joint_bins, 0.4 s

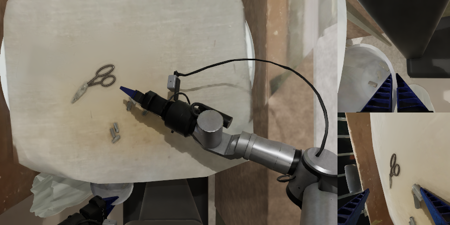R joints -40 -35 74 -91 -156 -8 -112, 355 99 58, 47 77 -43, -23 -37 -90, 103. L joints 37 54 -45 -101 -48 -9 82, -29 172 -73, 21 -60 -77, -96 1 -28, 9. Camera 296 4 847, -1 -3 -100, -1 -100 3

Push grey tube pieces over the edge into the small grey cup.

131 138 150 111 158 102 147 255 128 128 128 128 128 128 128 0
